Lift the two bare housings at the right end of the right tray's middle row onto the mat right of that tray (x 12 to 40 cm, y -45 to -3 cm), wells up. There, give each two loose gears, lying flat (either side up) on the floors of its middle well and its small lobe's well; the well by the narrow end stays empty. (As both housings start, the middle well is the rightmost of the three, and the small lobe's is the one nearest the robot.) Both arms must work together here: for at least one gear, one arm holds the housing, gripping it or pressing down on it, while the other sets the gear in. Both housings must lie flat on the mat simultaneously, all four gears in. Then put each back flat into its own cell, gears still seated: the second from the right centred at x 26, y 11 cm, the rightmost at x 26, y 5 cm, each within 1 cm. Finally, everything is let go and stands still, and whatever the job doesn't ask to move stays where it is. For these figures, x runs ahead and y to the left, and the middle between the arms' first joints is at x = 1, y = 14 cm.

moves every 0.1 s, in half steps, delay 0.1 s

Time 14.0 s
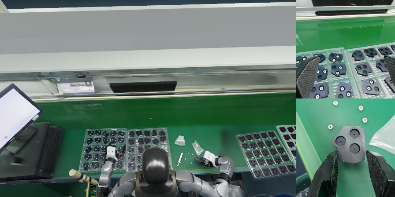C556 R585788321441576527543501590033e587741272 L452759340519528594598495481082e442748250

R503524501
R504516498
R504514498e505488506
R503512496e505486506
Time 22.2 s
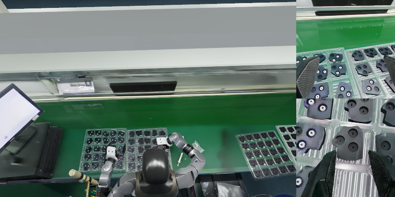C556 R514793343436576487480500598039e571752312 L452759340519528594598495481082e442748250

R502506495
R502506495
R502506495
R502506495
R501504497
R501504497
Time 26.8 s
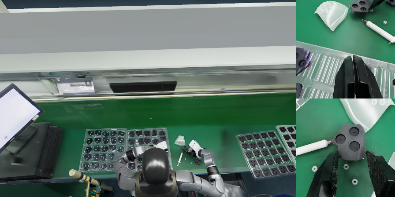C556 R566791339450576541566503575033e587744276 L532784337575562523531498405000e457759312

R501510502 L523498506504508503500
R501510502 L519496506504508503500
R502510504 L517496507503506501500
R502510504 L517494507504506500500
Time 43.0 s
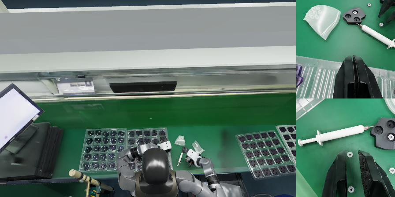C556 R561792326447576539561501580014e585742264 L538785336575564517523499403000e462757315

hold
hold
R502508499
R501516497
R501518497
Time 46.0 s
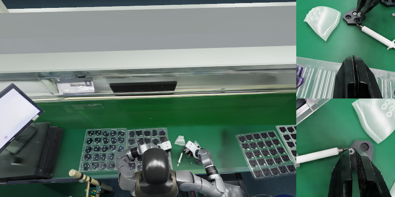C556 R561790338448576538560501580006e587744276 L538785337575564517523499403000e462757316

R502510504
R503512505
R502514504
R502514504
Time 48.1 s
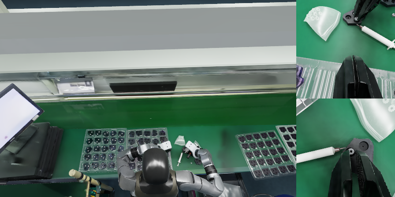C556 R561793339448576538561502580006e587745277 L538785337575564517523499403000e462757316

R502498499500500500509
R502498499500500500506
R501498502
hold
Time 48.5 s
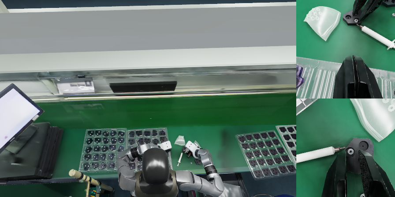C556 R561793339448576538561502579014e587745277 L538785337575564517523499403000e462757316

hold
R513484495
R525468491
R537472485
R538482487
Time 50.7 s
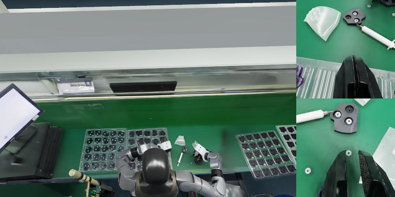C556 R575792334448576539561501579014e587743273 L538785337575564517523499403000e462757316

hold
hold
hold
hold
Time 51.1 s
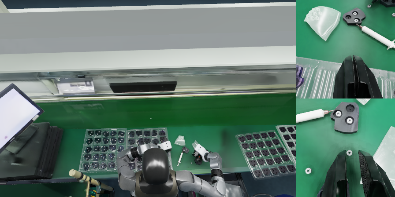C556 R575793334448576538561502579014e587743273 L538785337575564517523499403000e462757316

R497508499
R497516499
R499516498
R500514500
R500508500
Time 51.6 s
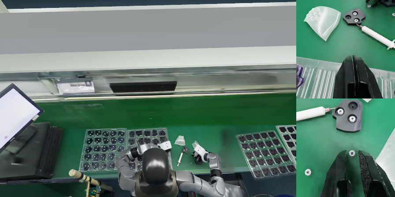C556 R574795333447576538560502580014e586744274 L538785337575564517523499403000e462757316

R500504500
hold
hold
R500502500500502500491
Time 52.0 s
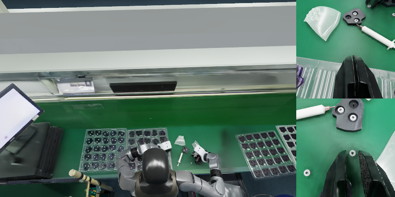C556 R574795333447576538560502580014e586745274 L538785337575564517523499403000e462757316

R502502499500502500491
hold
hold
hold
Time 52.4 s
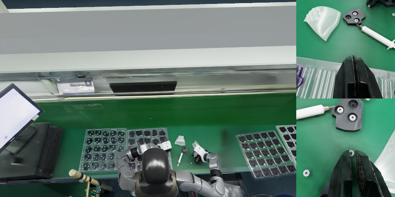C556 R574795333448576538561502580006e586744273 L538785337575564517523499403000e462757316

hold
R500490500
R500478500
R501460502
R499444507
R519448488503488501500
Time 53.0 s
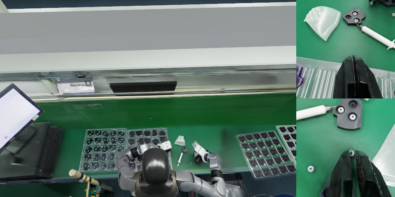C556 R575791333449578538562502579006e587742272 L538785337575564517523499403000e462757316

R536458470504480503500
R536472474505482502500
R535484477506482499500
R534494475504480498500
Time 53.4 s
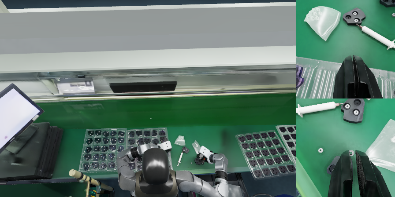C556 R580787328445576533554503584006e588739271 L538785337575564517523499403000e462757316

R531498477504482498500
R521510484502490499500
R512518489
R509522491e502496508
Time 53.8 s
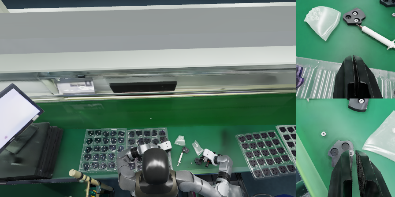C556 R584787324443576530548501588006e588740272 L538785337575564517523499403000e462757316

R505514493e504488507
R501510497
R497508504
R499510503
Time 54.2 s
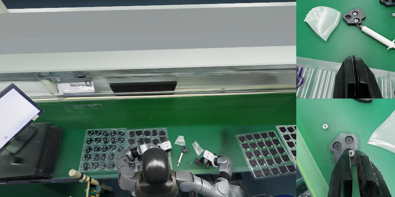C556 R585791323442577528546502589006e588740273 L538785337575564517523499403000e462757316

R499512503
R501512502
R501512502
R500508500
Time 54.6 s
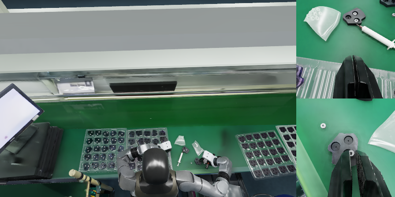C556 R585793323442576528547502588006e588741274 L538785337575564517523499403000e462757316

Re503492505
Re505490504
hold
R500496504
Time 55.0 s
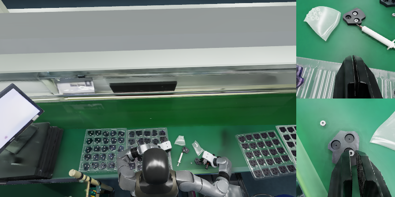C556 R585794323442577528546502589006e588740274 L538785337575564517523499403000e462757316

R502496504
R502496504
hold
hold
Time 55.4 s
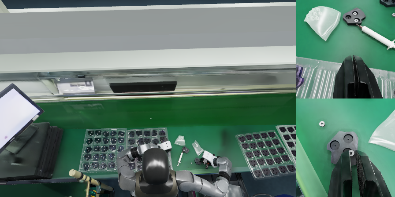C556 R585793323442577529547502588006e588740275 L538785337575564517523499403000e462757316

hold
hold
R495500496
R494500492
R495498494
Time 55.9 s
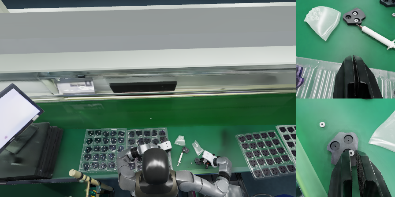C556 R584793323442576528546502589006e588740274 L538785337575564517523499403000e462757316

hold
R502498504
R501498502
hold
hold
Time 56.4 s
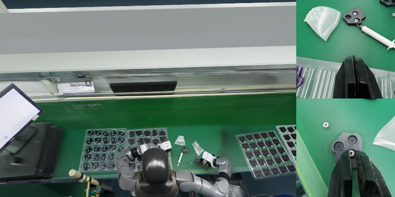C556 R584793322442576528546502589006e588740274 L538785337575564517523499403000e462757316

hold
hold
hold
R500500500500500500509
R500500500500500500509
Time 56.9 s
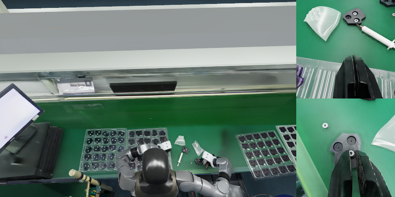C556 R584793322442576529546502589008e588740274 L538785337575564517523499403000e462757316

R500500500500500500506
hold
hold
hold
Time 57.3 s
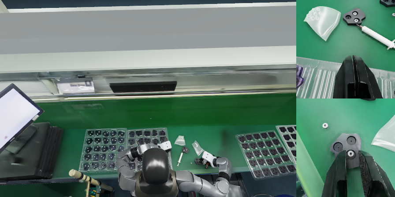C556 R584793322442576529546502589014e588739273 L538785337575564517523499403000e462757316

R489488497500496500500
R477474494500492500500
R460478492503484501500
R452486496504482503500
R454494495503482501500
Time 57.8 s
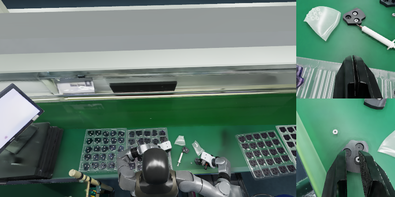C556 R580790321441577525541502591014e588736271 L538785337575564517523499403000e462757316

R464500492500486500500
R471502493501488497500
R479502495502490499500
R486506494499492498500
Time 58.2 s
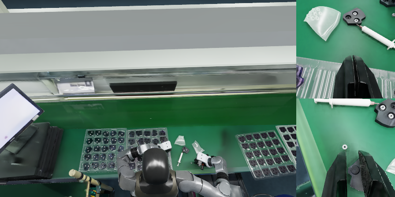C556 R574789320438576521534501594014e589735270 L538785337575564517523499403000e462757316

R492510497
R491514496
R490516494
R490516494498498501500
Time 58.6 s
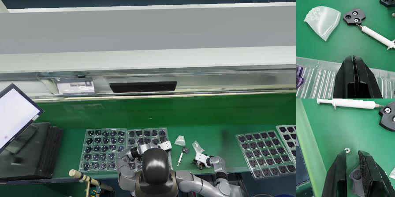C556 R572791319439576519531501595014e588735270 L538785337575564517523499403000e462757316

R490516494
R495512494
R497508495
R498504496
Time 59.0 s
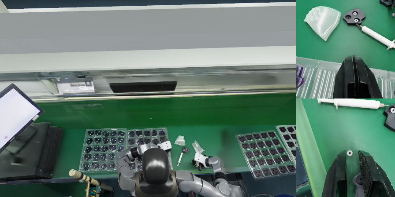C556 R571792319438576519531502595014e588736270 L538785337575564517523499403000e462757316

R498504496
R498504496
R498504496
R498504496
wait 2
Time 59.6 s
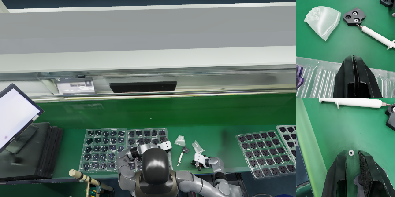C556 R571793319438576518531502595014e588737270 L538785337575564517523499403000e462757316

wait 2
R501506502
R500514504500498500500
R501516502
R501514497
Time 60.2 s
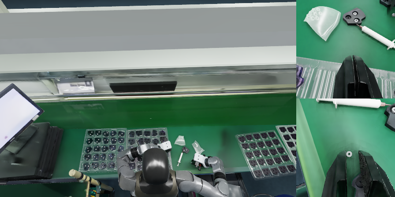C556 R570794320438576519530501595014e588738271 L538785337575564517523499403000e462757316

R502508495
R501504497
hold
hold
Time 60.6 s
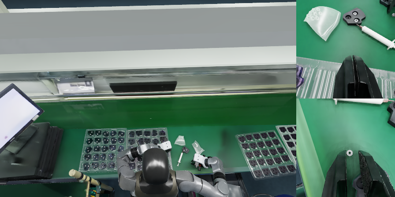C556 R571795319438576518530501595014e588739271 L538785337575564517523499403000e462757316

R499500498500500500492
R499500498500500500492
hold
hold
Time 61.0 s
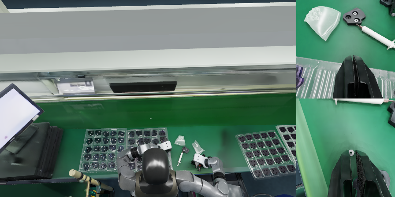C556 R571795319438576518530501595006e588739271 L538785337575564517523499403000e462757316

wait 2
R500490500
R501480502
R506468503
R511462508503504501500
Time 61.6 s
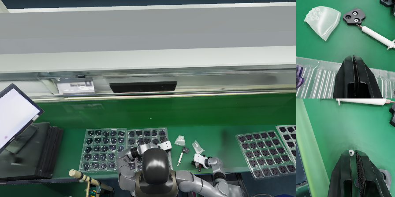C556 R571794318438577518529502596006e588737271 L538785337575564517523499403000e462757316

R525472509503514501500
R533482512503522501500
R535490511503522501500
R531496507501520502500
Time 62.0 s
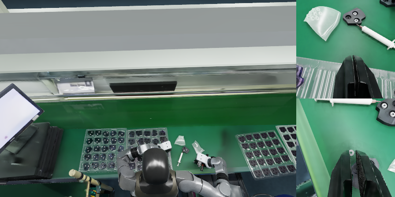C556 R575790319440577523536501593006e588735270 L538785337575564517523499403000e462757316

R526500507501518502500
R521502505500516500500
R515504503500510500500
R511508503
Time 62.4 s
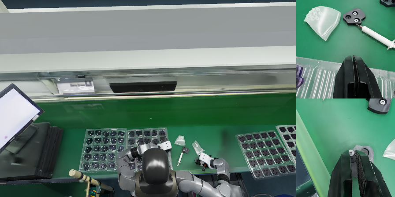C556 R579790319442577528544501590006e588735269 L538785337575564517523499403000e462757316

R508510503
R504514500
R505516497
R504512498
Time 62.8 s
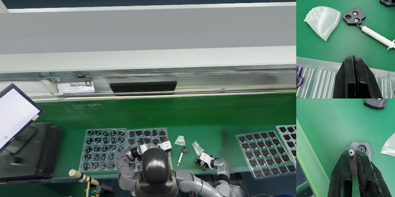C556 R580792320442576530546500589006e588737269 L538785337575564517523499403000e462757316

R504508498
R502502499
R502502499
hold
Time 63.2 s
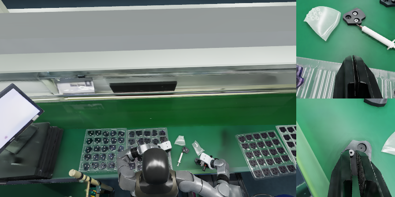C556 R580793320443576529546500589006e588738270 L538785337575564517523499403000e462757316

R500502496
R499502494
R500502496
hold
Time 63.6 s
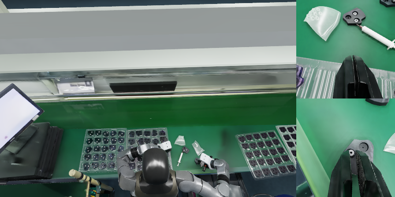C556 R580793320442576529546501589006e588738270 L538785337575564517523499403000e462757316

hold
hold
R500500500500500500509
R500500500500500500509
